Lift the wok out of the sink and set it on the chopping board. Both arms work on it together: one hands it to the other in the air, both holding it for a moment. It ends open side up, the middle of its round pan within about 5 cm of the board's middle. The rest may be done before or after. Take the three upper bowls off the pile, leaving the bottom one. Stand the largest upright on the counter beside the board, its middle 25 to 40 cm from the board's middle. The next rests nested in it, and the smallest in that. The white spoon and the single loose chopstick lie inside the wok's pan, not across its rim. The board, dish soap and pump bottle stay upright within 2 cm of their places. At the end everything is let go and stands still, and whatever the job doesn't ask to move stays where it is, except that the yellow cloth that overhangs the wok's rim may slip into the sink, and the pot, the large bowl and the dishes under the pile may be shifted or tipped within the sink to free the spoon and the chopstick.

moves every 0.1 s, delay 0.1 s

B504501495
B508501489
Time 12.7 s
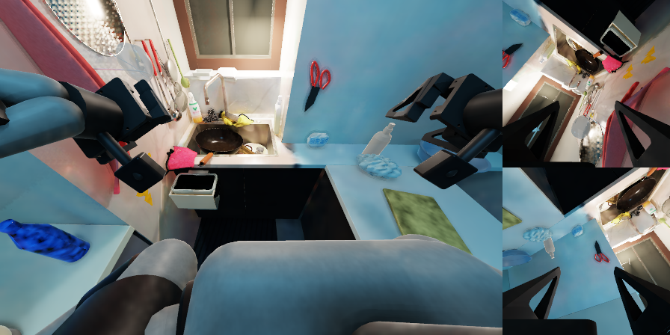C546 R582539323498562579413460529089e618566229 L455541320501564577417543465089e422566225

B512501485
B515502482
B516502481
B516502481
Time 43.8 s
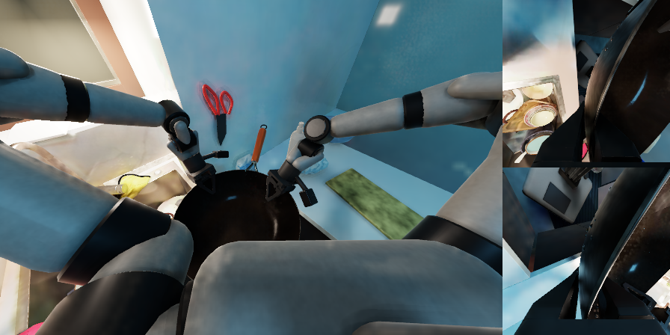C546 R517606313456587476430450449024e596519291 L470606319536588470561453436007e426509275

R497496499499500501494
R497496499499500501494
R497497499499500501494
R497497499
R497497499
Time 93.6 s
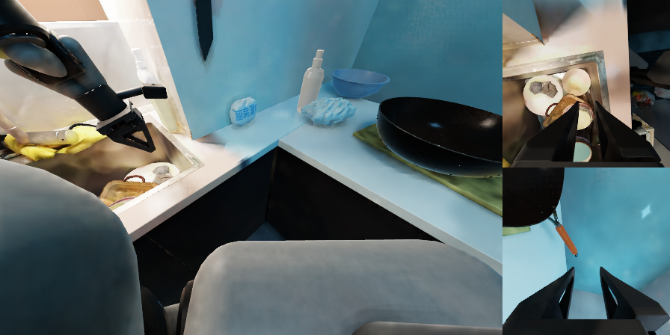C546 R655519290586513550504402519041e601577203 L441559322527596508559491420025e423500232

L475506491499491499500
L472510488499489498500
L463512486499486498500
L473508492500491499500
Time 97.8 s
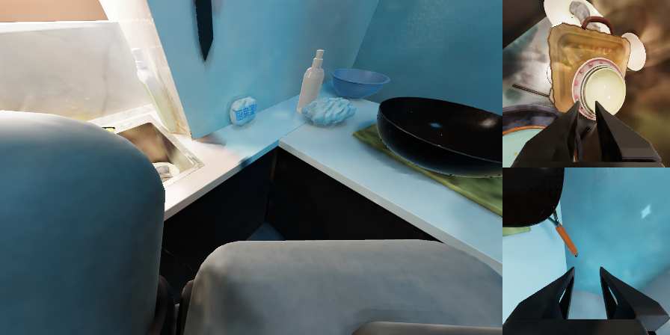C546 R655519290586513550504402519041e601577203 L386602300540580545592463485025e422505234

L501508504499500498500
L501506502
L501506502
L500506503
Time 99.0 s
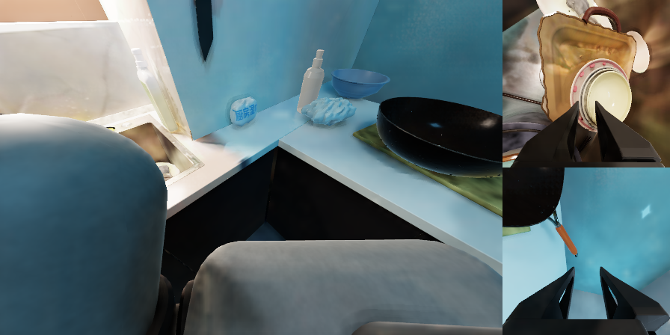C546 R655519290586513550504402519041e601577203 L388608303544578544590459485025e419509239

L501507504
L501506503
L501506503
L502507503
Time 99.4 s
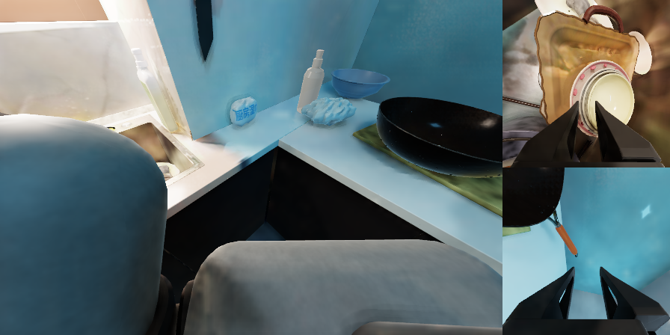C546 R655519290586513550504402519041e601577203 L389610304543578544590459485025e419510240

L503508503
L502507502
L501504502
L500503501
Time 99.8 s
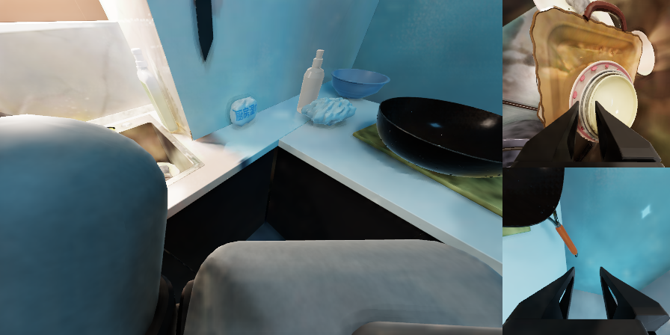C546 R655519290586513550504402519041e601577203 L390611305543579544590459485025e419511240

L499502501
L499502500
L499502500
hold
hold
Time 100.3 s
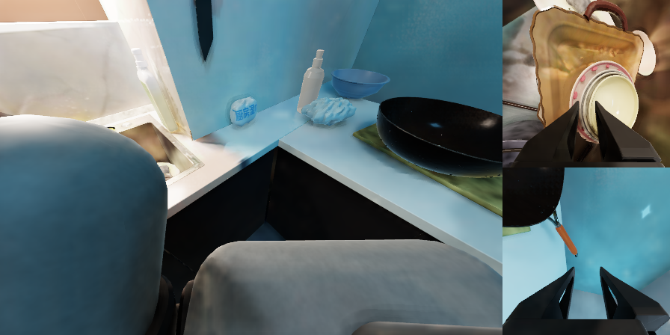C546 R655519290586513550504402519041e601577203 L390612305543579544590460485025e419511241

hold
L500501500500500500480
L500501500500500500480
L500501500500500500493
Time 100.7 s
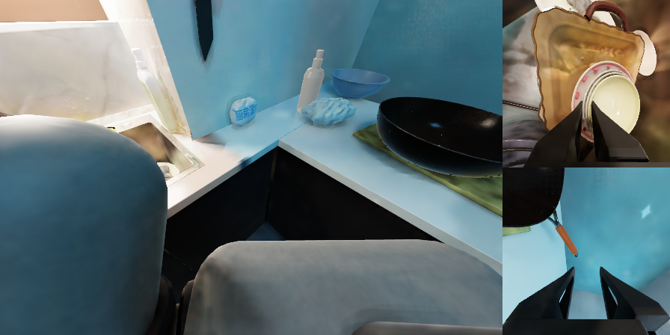C546 R655519290586513550504402519041e601577203 L389612305542579545590460485013e419511241

L500501500500500500495
L500501500500500500495
L500501500500500500495
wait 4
L501497500
L500493500
L502486500
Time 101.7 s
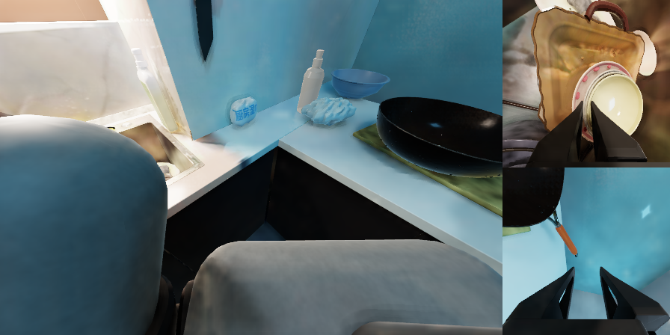C546 R655519290586513550504402519041e601577203 L389612305542579545590460485012e419511241

L499478500
L499465505500501500490
L500456511500503501490
L502452516501504501490
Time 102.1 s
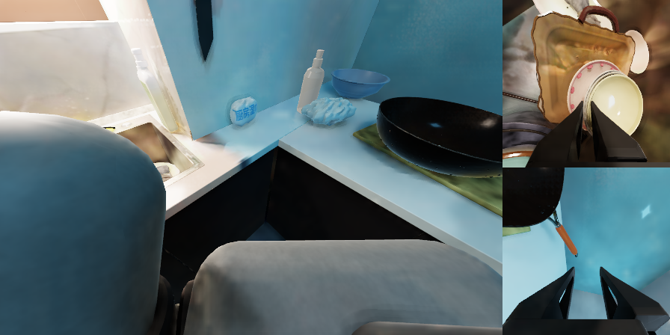C546 R655519290586513550504402519041e601577203 L390604304543581540590459486012e420507237

L502453514500504501490
L501471509
L500486505
L501497500
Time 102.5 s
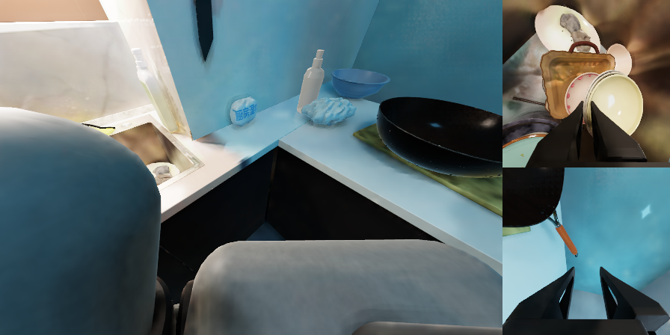C546 R655519290586513550504402519041e601577203 L391591308543582538590461483012e422504234

L501497501
L500496502
L500496502
L500496502
L500497502
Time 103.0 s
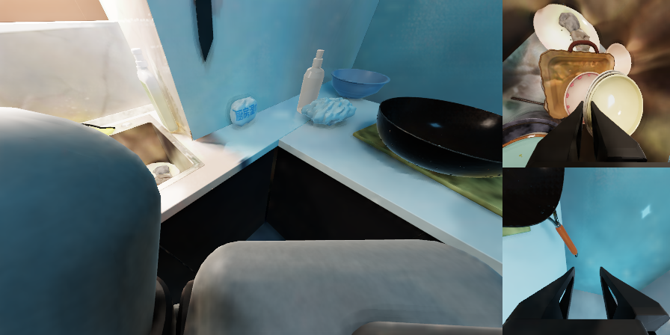C546 R655519290586513550504402519041e601577203 L391591308543582537590460483012e422504234

L500498502
hold
hold
hold
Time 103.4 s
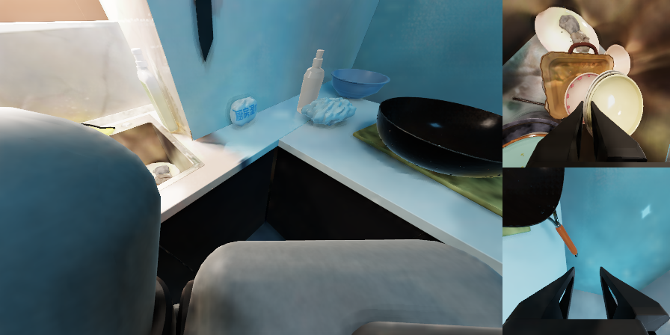C546 R655519290586513550504402519041e601577203 L391590308543582538590460483012e422504233

hold
L504494500500502500490
L508488501500503500490
L516472502500506500490
L521462501500509500490
L527455503501510500490
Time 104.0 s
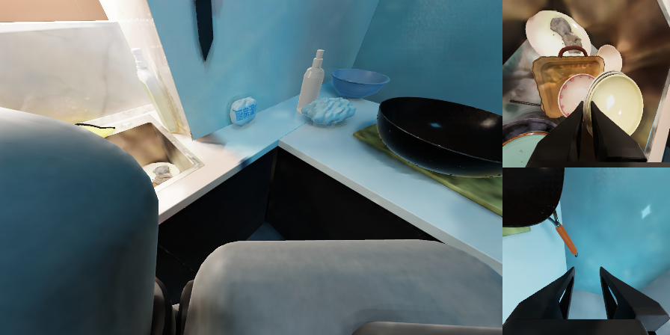C546 R655519290586513550504402519041e601577203 L394585308545582535589460479012e423503231

L528456504501510501490
L536465507500509500490
L541472511500508500490
L540485512500507500490
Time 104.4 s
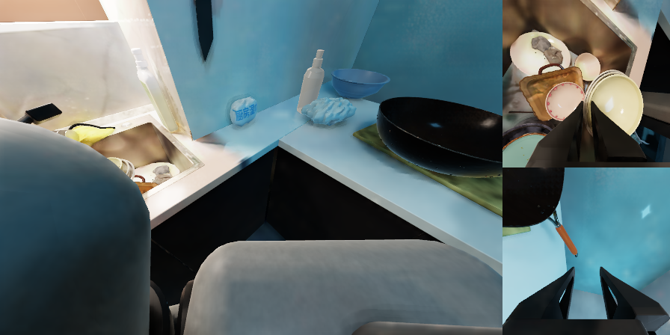C546 R655519290586513550504402519041e601577203 L407566311550582529585460466012e426499225

L536493514500506500490e500497505
L534499515500504500490e499498508
L520505506
L516508504498501500490
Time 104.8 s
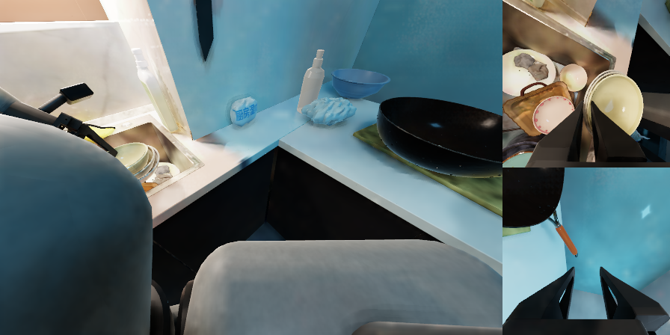C546 R655519290586513550504402519041e601577203 L424560317554581525581460457012e426498226

L524505511
L536502516500504500490
L525501511500504500490
L521502511500503501490
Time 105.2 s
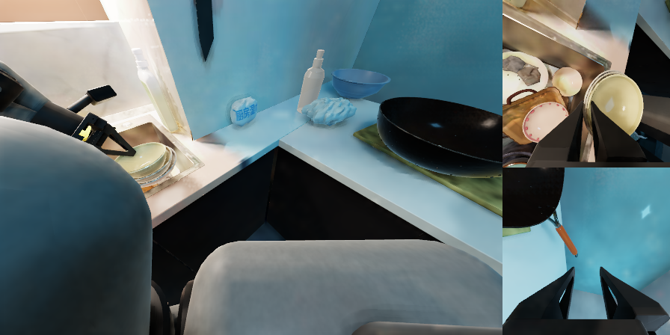C546 R655519290586513550504402519041e601577203 L434561320554581523580459456012e424499229

L526503513500502501490
L536501516501504500490
L526502510500503499490
L522502510500502500490
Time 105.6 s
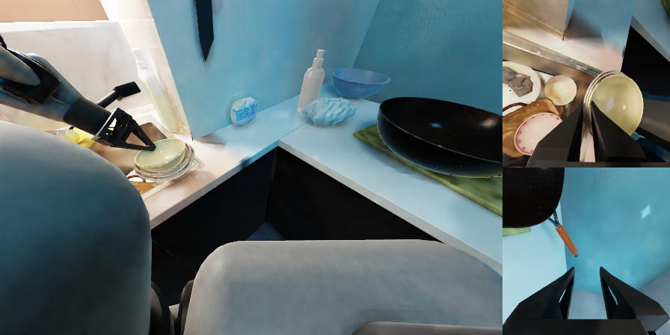C546 R655519290586513550504402519041e601577203 L444560324554581521579460453012e422501233

L526502513500502501490
L536501516501504500490
L526502510500504499490
L523502509500503500490
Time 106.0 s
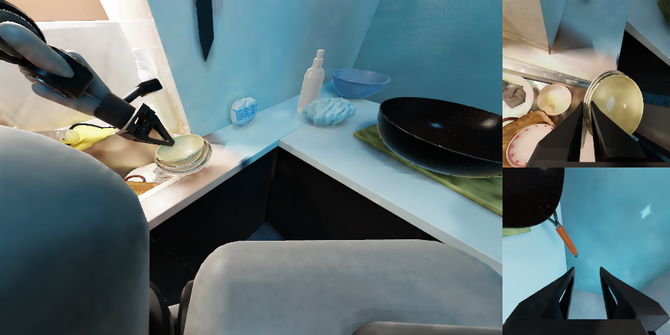C546 R655519290586513550504402519041e601577203 L452560328554581520578460452012e421502239

L527502513500503501490
L536501517501504500490
L524501511
L520501511500502500490e496512521
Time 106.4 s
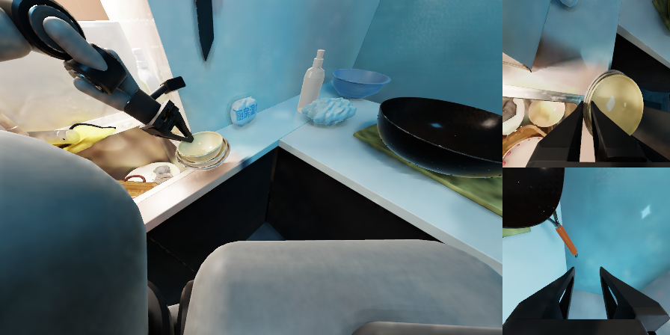C546 R655519290586513550504402519041e601577203 L465560333556581517575460447012e420505248

L524501514500501501490e497516528
L537505515500504499490
L527509505497504499490
L522505510499502500490
